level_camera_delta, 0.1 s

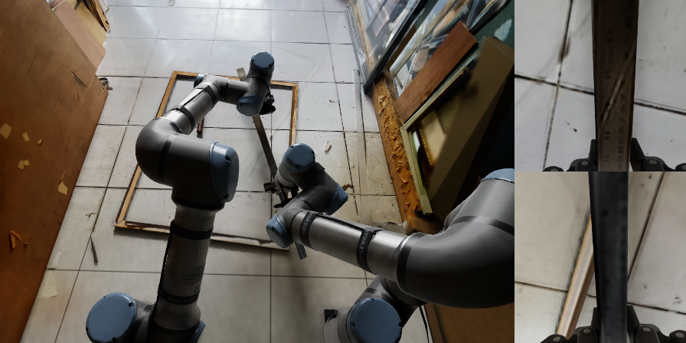R 100 933 532, -6 97 24, -97 0 -24, 26. L 9 930 891, -7 97 25, -97 0 -24, 31. Camera 1023, 2 84 55, 100 -2 0

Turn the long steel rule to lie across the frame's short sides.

R449510494501535500474 L564513505500536500469
